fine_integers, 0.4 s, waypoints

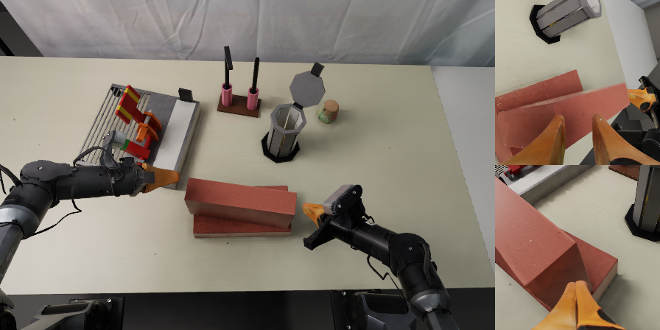R 206 -172 157, 55 59 -59, 60 -77 -21, 0. L 260 117 216, 24 -85 -46, -29 -52 81, 23. Camera 0 1 847, 41 -6 -91, -3 -100 5
20561,-17239,15661,-23606,-6703,-10625,0,26012,11680,21556,20752,-1645,4305,2335

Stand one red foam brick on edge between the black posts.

20496,-17439,15260,-23772,-6626,-10748,0,26730,10776,23692,21088,-5306,6016,3888
